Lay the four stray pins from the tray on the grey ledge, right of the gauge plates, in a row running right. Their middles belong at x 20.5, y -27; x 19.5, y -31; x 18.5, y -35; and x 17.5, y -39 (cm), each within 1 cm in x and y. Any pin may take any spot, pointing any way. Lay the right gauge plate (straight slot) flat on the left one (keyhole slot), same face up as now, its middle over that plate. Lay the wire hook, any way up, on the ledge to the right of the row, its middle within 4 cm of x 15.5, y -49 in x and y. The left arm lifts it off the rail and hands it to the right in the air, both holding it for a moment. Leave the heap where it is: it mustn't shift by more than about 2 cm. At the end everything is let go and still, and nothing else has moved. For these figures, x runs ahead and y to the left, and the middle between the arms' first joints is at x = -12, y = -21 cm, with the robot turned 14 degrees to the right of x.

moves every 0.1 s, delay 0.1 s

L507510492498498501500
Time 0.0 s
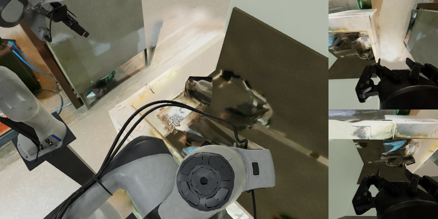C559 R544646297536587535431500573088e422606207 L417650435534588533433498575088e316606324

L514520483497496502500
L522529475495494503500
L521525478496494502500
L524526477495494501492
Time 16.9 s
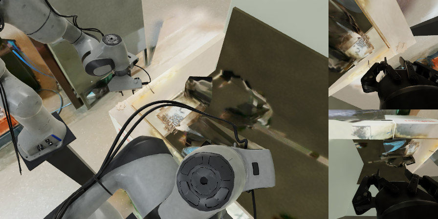C559 R544646297536587535431500573087e422606207 L454727413502600502401502484050e380580375

L528500526497481502495
L522500522498484502500
L525501526498483502500
L526501526497483503500
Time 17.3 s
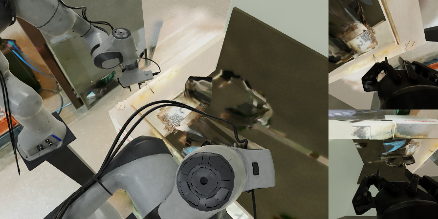C559 R544646297536587535431500573087e422606207 L462726420502600502405503468044e383583382

L524501524497484503500
L523505521498488503500
L519509517498492502500
L516511513498494502500
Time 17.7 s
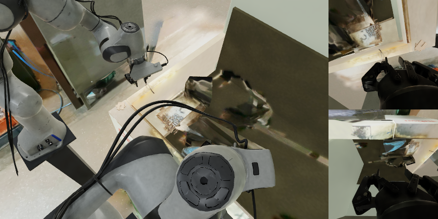C559 R544646297536587535431500573087e422606207 L470727428502600502412503453044e388586389

L512511511498496502500
L509509510498497503500
L507507508499498503500
L506505507499498503500
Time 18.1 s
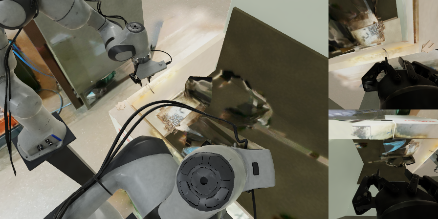C559 R544646297536587535431500573087e422606207 L474730431502600501414502450044e391589394

L506504506
L505503506499498502500
L504503506
L502502504
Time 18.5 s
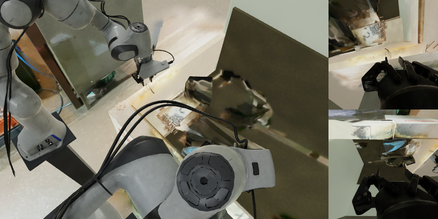C559 R544646297536587535431500573087e422606207 L476731433502600500414502448044e393591396

L500501503
hold
L498498501
L498498500
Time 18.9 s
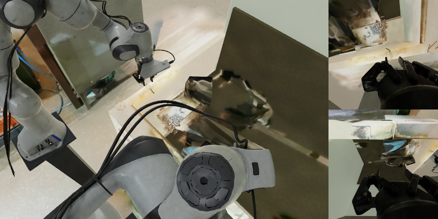C559 R544646297536587535431500573087e422606207 L476732433502600500415502448044e394591397

L498498500
L498498500
L497498500
L497498501
L498498501
L498498501
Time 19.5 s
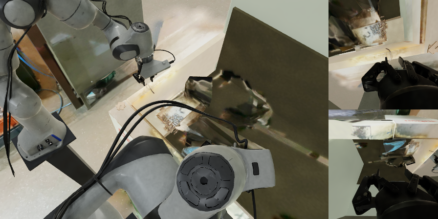C559 R544646297536587535431500573087e422606207 L476732433501600500415501448044e394591397

L498498500
L498499500
L498499500
L499507500500502502490
L500515501500504502490
L501520501500504501491
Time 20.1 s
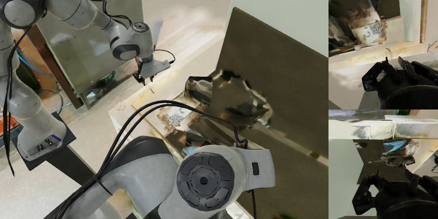C559 R544646297536587535431500573087e422606207 L476732433501600500414501449038e394592398

L502522501499503501500
L503520501
L504518502
L505511502
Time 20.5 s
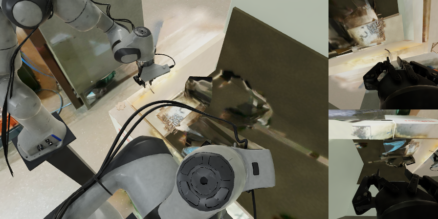C559 R544646297536587535431500573087e422606207 L476738433499600500413499451033e397594400

L504506502
L504502501
L504499501
L503499501501500498468
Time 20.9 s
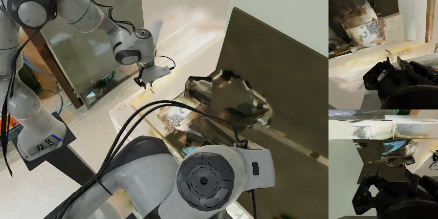C559 R544646297536587535431500573087e422606207 L476741433498600499413498451033e398596402

L503499501501500498468
L502499501501500498471
L501499501500500499481
L501499500500500499492
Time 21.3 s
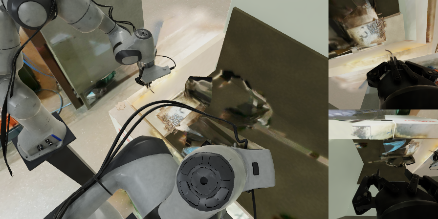C559 R544646297536587535431500573087e422606207 L477740434499600500413499451006e398596402

L500500500500501499495
L500500500500501499495
L500500500500501499495
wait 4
L500485500
L500470500
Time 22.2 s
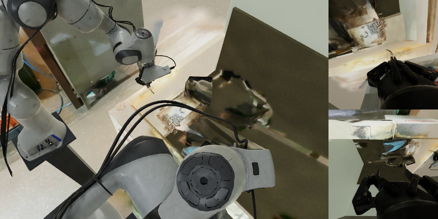C559 R544646297536587535431500573087e422606207 L477740434499600500413499451006e398595401

L499455499
L498457498
L494451496
L491449494499501502495
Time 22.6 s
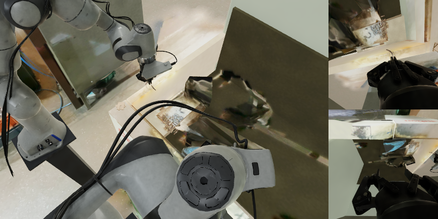C559 R544646297536587535431500573087e422606207 L479731435502600501412502452006e395592397

L489445492
L488455492
R492509510500505506495 L488460481498507498495
R485518519501510513495 L487464470498514494495
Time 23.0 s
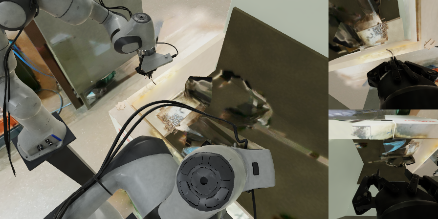C559 R544646297536587535432499573087e422605207 L480720434503600502412503454006e391588392

R485518519501510512500 L486475472497512495495
R481522524500512516500 L484481470499515493495
R477525527500514518500 L485487468499517490495
R481519522500511516500 L487491474500513492495
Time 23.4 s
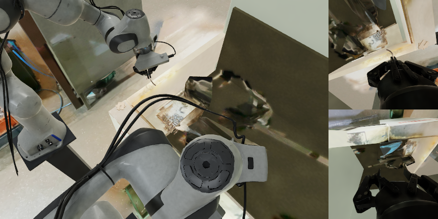C559 R540651302530590533439491579082e424602210 L480714427509600498406508466006e386584385

R479520525500512517491 L486493472500515491495
R477520528501514519491 L487492470501517490495
R480514524501511516494 L489493476500513492495
R479517526500512517496 L488493473501515492495
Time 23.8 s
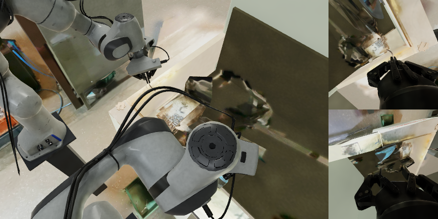C559 R535658308520593531451482585073e427598213 L479713419519598494403518482006e383582379

R477519529500514519500 L489492470501517490495
R480515524500511516500 L491492474501513492495
R479517527500512517496 L490492470501515491495
R476519529500514519500 L491492467501517490495
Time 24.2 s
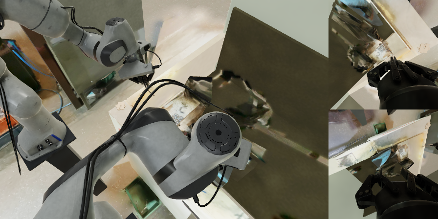C559 R530664315509595530464475590069e432593217 L478712412527596490404526496006e380580373

R480514524500512516500 L493492473501514492495
R478517526500513518495 L492492470501515491495
R476519529500514520495 L493492468500517489495
R480514524500511516500 L493493474500514491495
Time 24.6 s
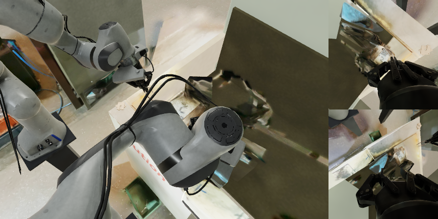C559 R525670321499595531479470593062e437589221 L477712404533593486407535511006e378580369

R479517527500512517500 L493493470500515491495
R477519530500514519500 L493491467499518490495
R481514526500512515500 L494491472499514491495
R481517529500513516491 L494491468498516490495
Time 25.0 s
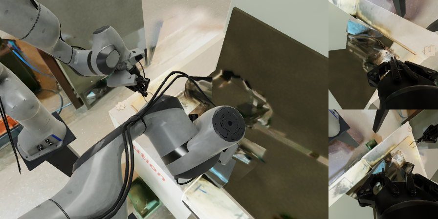C559 R518677328485593532497467594060e444585226 L477711396540590480414544527006e375579366

R480520532501515518491 L494490464498518489495
R484515527501512514494 L495490469497515491495
R483519530500513515496 L495489466497516490495
R481521533500515517500 L495489463497518488495
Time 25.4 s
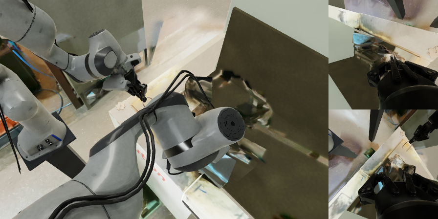C559 R513681333476591535511467594051e449582230 L476711390543587474422550538006e374579364

R485516528500513513500 L496490468497515490495
R484519530500514515496 L495490466497516489495
R482521532500515517500 L496489463497518488495
R485516528501513514500 L497489469497514490495
